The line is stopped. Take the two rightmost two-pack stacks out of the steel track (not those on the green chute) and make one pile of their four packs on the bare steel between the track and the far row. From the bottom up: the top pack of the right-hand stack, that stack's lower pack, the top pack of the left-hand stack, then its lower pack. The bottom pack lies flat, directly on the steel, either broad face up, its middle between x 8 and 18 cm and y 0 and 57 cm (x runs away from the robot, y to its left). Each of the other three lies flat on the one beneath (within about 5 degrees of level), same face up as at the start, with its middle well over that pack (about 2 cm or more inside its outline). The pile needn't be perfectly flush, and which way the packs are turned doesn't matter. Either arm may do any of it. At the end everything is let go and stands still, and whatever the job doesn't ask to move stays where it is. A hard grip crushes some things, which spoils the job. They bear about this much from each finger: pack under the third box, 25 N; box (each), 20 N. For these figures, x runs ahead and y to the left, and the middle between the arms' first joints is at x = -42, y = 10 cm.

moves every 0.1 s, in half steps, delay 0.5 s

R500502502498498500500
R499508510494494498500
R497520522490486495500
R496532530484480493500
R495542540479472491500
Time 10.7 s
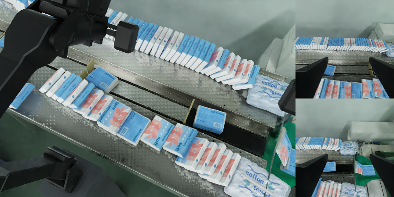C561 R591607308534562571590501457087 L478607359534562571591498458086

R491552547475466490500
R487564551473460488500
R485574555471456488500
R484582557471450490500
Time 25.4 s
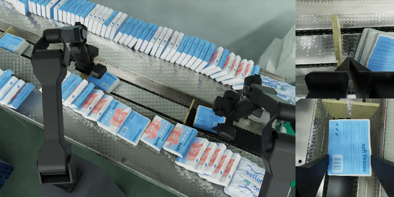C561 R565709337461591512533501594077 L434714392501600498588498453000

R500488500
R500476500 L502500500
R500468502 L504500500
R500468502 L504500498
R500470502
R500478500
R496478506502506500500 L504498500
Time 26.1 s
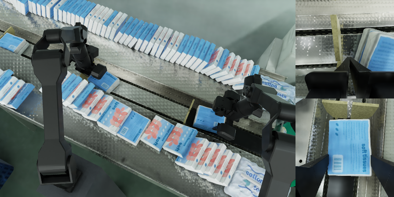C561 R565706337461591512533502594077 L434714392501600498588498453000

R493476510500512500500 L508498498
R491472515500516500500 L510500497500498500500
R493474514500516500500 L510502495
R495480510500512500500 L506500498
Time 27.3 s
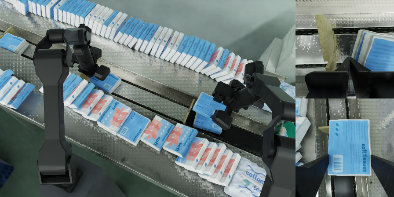C561 R561695345467592521557501582077 L439714390501600498589498455000

R487502521500528500500 L514500493
R485500523500528500500 L516500495500498500500
R488500525500530500500 L516498495500496500500
R487498521500528502500 L514498495
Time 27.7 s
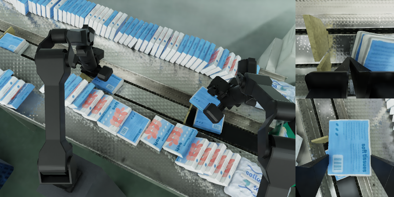C561 R559695349472592527572501569077 L441714388501600498590498456000

R489500521500528502500 L512498493
R487502523500530500500 L516500493500496500500
R487500521500528500500 L514500493
R487498523500528500500 L516500495
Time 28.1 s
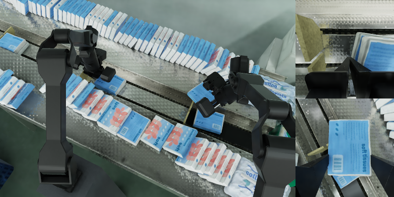C561 R556695354478592532583501555077 L444714387501600498591498458000

R487500523500530500500 L516500495
R491500521500526500500 L512500493
R489502519500528502500 L516500493
R487502523500532502500 L518498493
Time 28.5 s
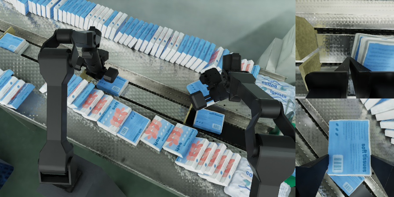C561 R553695358486592535593501536077 L447714386501600498592499460000

R489500519500528500500 L512500495
R489500519500528500500 L514500495
R487502523500532500500 L514500493
R491502519500526500500 L512500495
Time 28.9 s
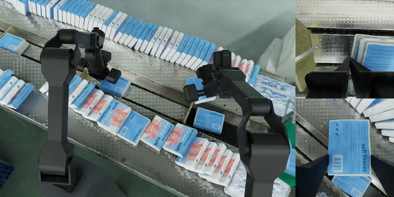C561 R552696362492592537598500520077 L449714385500600498591499460000

R489504517500528502500 L508500496
R491506519500532502500 L508498498
R493504514500526500500 L506500498
R491510513498522500500 L502496500
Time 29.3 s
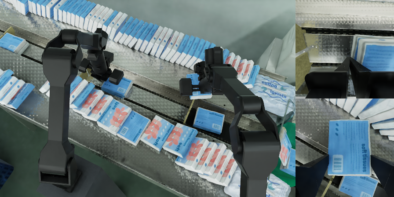C561 R550696366501593538600500498077 L452714384500600498591499460000

R493512514500526500500 L498492502
R493512516500530500500 L496490500
R495508508500516500500 L498494500
R496506502 L498490502
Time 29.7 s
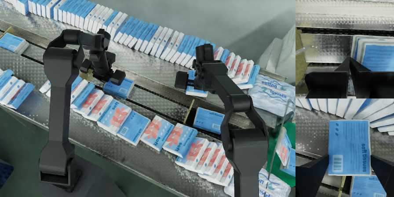C561 R547697370509593537598499479077 L454713383500600498591499460000

R500506500500502500500 L500486500
R500504502500504500500 L500482502
R500506502 L498486500
R500504502500504500500 L498486502
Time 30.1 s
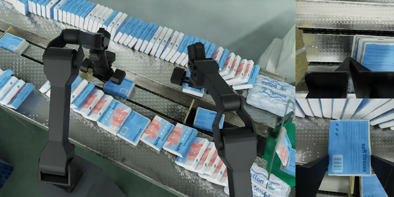C561 R546700372515593534593499464077 L453712383500600498592499460000

R500506500 L500488502
R498502502 L500488500
R500504502500502500500 L500490500
L500490500
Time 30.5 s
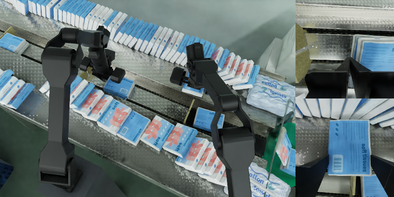C561 R546701372515593534593499462077 L453709383500600498592499460000

R498504500500502500500 L498490500
L500490502
R498502500500504500500 L500490502
R500504502 L500490500
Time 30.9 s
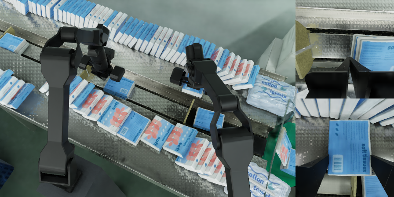C561 R546702372516593534592498461077 L453707383500600498592499460000

R498504502 L500490500
R500504500 L500490500
R500504500500502500500 L498490500
R500504500 L498492502
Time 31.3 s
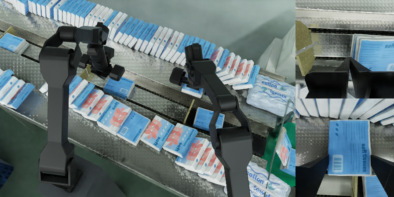C561 R546702372517593534591498460077 L453705384500600498592499460000

L500496502
hold
hold
hold
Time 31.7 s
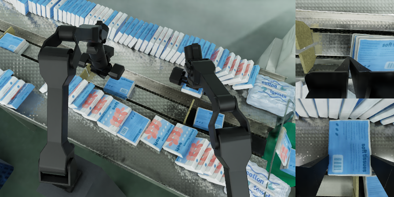C561 R546702373517593534591498458077 L453703384500600498592499460000

hold
R500502498500500500509
R498500500500500500509
R500500500500500500506
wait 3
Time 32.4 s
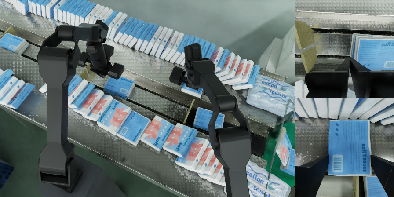C561 R546703373517593533591498458084 L453703384500600498592499460000

hold
hold
hold
hold
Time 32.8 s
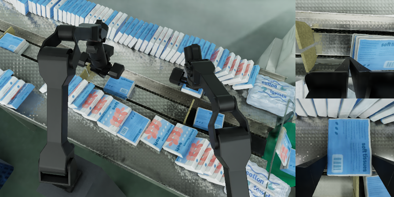C561 R546703373517593533591498458086 L453703384500600498592499460000

hold
R500488500 L498500500500500500540
R500476498 L498500500500500500540
R500468500 L500500500500500500540
R500470500 L500500500500500500540
R500474500 L500500500500500500538
R505480490500488500500 L500500500500500500522
R511482481500478500500
R515486477500474500500
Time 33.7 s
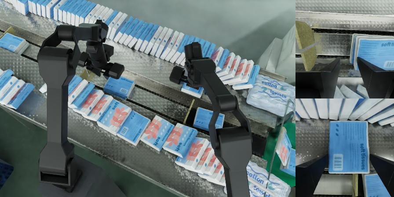C561 R546698373517593533591498458086 L453703384500600498592499460056

R509492487500484500500
R507498486500484500500 L506488500502492500500
R509500481500478500500 L510478497504484502500
R511500479500472500500 L512474497504482502500
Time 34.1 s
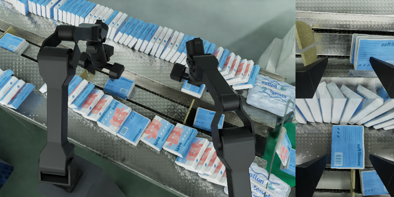C561 R548694371514593535594498467086 L453703384500600498592499460087

R513498477500472500500 L516484495506476502500
R512498475500470500500 L518490497508472503500
R511500479500474500500 L514496495506476504500
R511502479500474500500 L516496497506476504500
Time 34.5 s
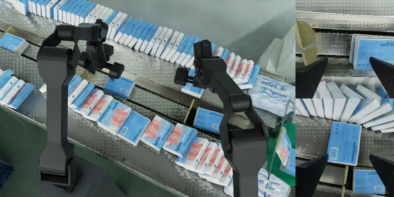C561 R549693367508593536598499480086 L454700384500600499594500466087

R515502477500472500500 L518498497508472503500
R511500479500474500500 L516498497506474504500
R511500479500474500500 L516500495506476502500
R511498477502470500500 L516500495508474501500
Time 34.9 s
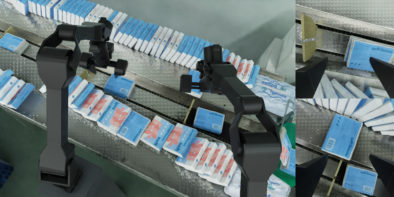C561 R552693363502593537600499497086 L457698383497600503598503481087

R509500481502474500500 L514500497506476504500
R511502479500474500500 L516500497506476504500
R511502477500470500500 L516500497508472503500
R509502481500474500500 L514502495506476504500
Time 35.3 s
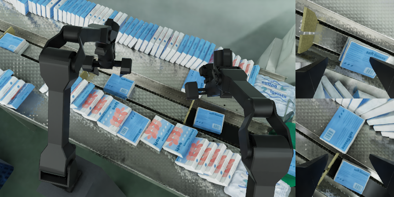C561 R554693359495593537599500514086 L460698383494600507600506497087

R513504479500474500500 L516500497506474504500
R511502477500470500500 L516498497508472503500
R511502481500474500500 L512500497508476501500
R509506481500476500500 L514502495506476502500
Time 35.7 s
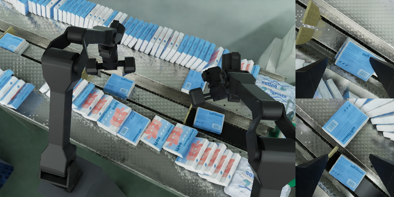C561 R556693355486592536594501534086 L464698382489599511598509517087

R509508477500470500500 L516500497508472503500
R509506481500474500500 L512500497506476504500
R511506481500474500500 L514500497506476504500
R511508479500470500500 L514500497508470503500
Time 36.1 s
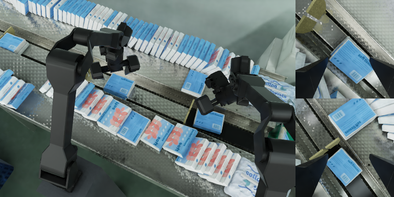C561 R559693351480592533586501551086 L467698382485598513593510534087

R507506482500474500500 L512500497506474502500
R507510484500476500500 L512502495506478502500
R509512483500474500500 L512500497508476503500
R509510483500474500500 L512500497508476503500
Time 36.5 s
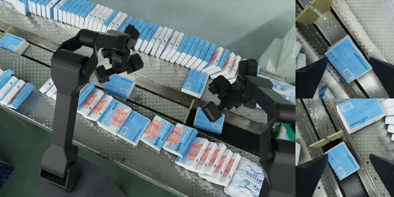C561 R561694347474592529577501564086 L469698382480597515587511549087

R509512485500478500500 L512502497506478504500
R505512488500480500500 L510502497504480502500
R505514486500480500500 L508500498504480502500
R505512488500482500500 L508500498504482502500
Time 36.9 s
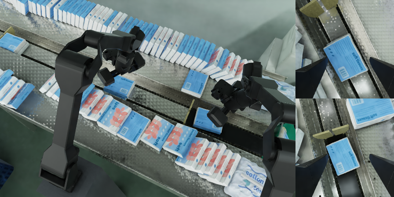C561 R563696343468592524562501578086 L472698381474595516575509565087

R505512492500484500500 L508500498504484502500
R504512494500488500500 L506500500504488502500
R502512496500490500500 L504500500504490502500
R502512496500492500500 L504502498502490502500
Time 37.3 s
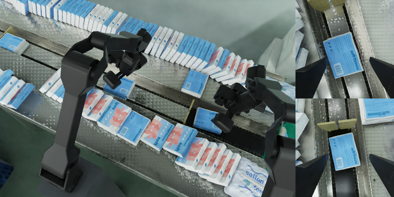C561 R564698340465592519550501586086 L474698381470594515565508575087

R502510496500492500500 L504502498502490502500
R502510496500492500500 L504500500502492502500
R502510496500494500500 L502502500502492500500
R502508496500494500500 L504500500502492500500
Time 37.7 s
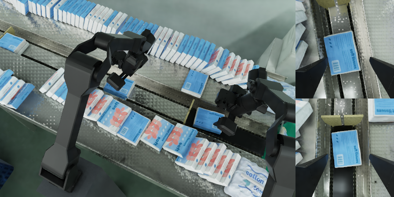C561 R565700339463592516543502590086 L475698381467593515558507581087

R500506498
R500506500500496500500 L502500498502492502500
R500508500 L504502498502490502500
R500508498500496500500 L502502500502488502500
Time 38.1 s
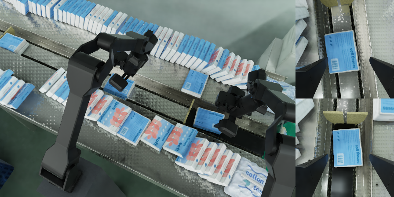C561 R566702338463592514537501593086 L476698381465593515552506585087

R500510498 L504500498502488502500
R500510498 L504500498504488502500
R502510498500498500500 L504502498504488502500
R500508500 L502502500502492500500
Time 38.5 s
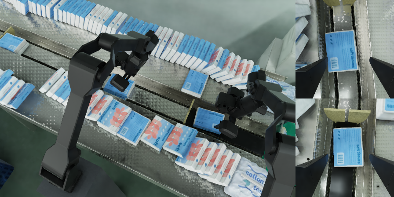C561 R566703338462592513535501593086 L476698381464592514548505588087

R500504500
hold
hold
hold
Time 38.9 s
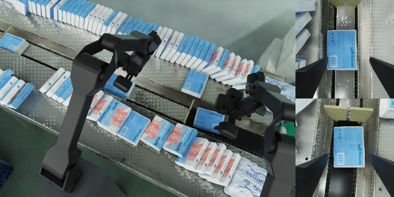C561 R566705337462592512534501594086 L477698381462591514541503591087

hold
R496500500 L500502498
R494504502502500500500 L498502496498500502500
R492504504 L496506492
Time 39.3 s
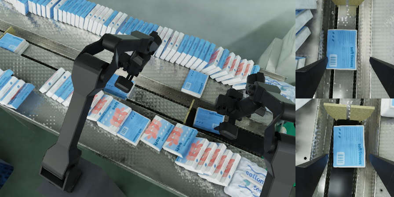C561 R566706337462592512534501594086 L477698380461591513539503592087

R492504504 L494506492498502502500
R490502503502502500500 L498506494
R492502504 L496504494498502502500
R490504503 L496504494
R492502504502502500500 L496504494498502500500
R492504504 L496506494
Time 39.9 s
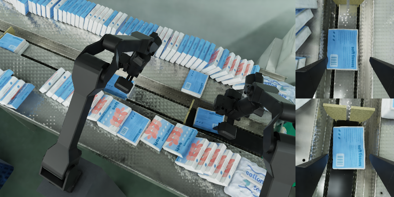C561 R565706338462592513533500594086 L476699379461591511539505592087

R492504504504502500500 L498506496498502500500
R492504502 L498506494
R492506502 L498506496498500502500
R492506502 L498508496
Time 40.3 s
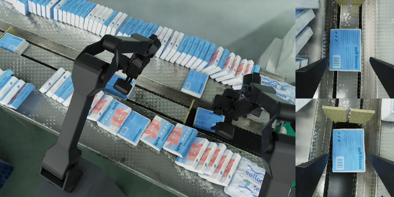C561 R563707338463592515534499594086 L476700378460591511540506591087

R494508504502500498500 L498508498
R494508504 L498508498
R494508502 L498508498498502500500
R496508500 L498508500
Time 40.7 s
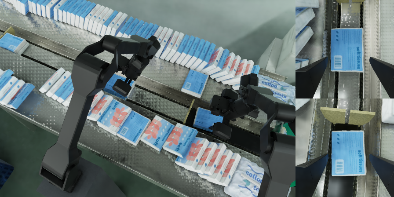C561 R561708339463591517535497594086 L475702377460591510541508591087

R498510498 L500508500
R500510500 L500510498
R500510500 L500510500
R498510500 L500510500
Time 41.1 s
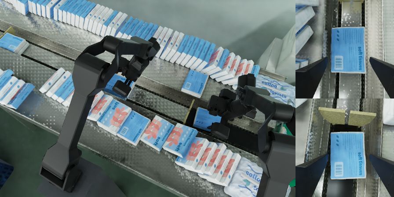C561 R560709340464592517535496594086 L475703377460591510541508591087

R500510500 L500508498
R498510500 L500508500
R500510500 L500508500
R500510498 L500510500
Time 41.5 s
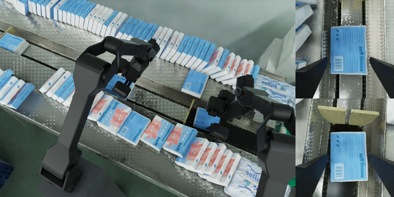C561 R560711340464592517535496594086 L475705377460591510542509590087

R500510498 L500508500
R498510498 L500508500
R498510498 L500510500
R500506498 L500506500
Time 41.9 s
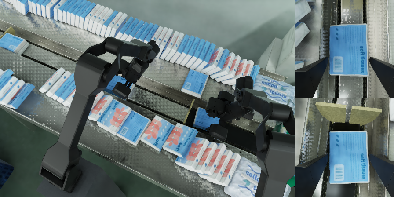C561 R560713340464592517535496594086 L475707377460591509542509590087

hold
hold
hold
hold
